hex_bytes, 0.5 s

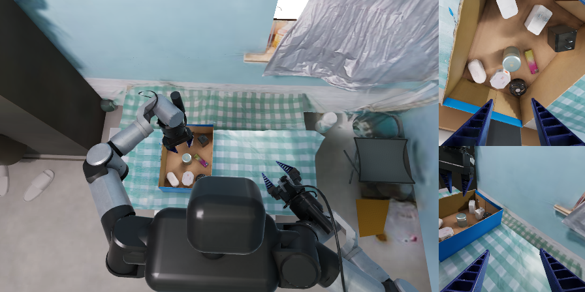R 197 1042 243, -54 33 77, 76 -20 62, 69. L -156 1156 359, 8 98 -16, 89 0 46, 54. Camera 1341, 0 95 31, 100 0 0

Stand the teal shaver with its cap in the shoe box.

done
